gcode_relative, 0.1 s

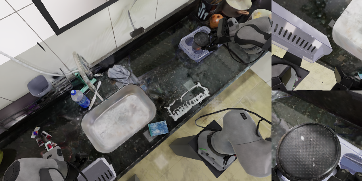R 491 -687 118, 54 39 -75, 58 -81 -1, 88. L 299 291 207, -29 -20 -94, 57 -82 0, 88. Camera 254 44 1027, 25 -19 -95, -61 -80 0

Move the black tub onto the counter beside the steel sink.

G4 P0
